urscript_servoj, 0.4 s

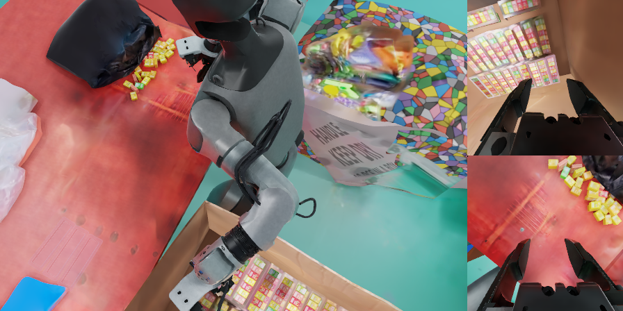R joints -28 -51 34 -24 43 60 7, 222 -122 79, 31 34 -89, 73 -68 -1, 55. L joints 69 24 57 -6 -103 67 15, -132 329 120, 4 3 -100, 96 -26 3, 56. Camera -244 418 1047, 23 -35 -91, -84 -54 0
servoj([-0.4911, -0.8898, 0.5994, -0.4145, 0.7568, 1.0557, 0.1223]) # right
rq_move(84) # right
servoj([1.2098, 0.4163, 0.9886, -0.1122, -1.8003, 1.1641, 0.2690]) # left
rq_move(82) # left

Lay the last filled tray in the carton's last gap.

rq_move(80) # right
servoj([1.2852, 0.4282, 1.0972, -0.1620, -1.8668, 1.2230, 0.2921]) # left
rq_move(81) # left
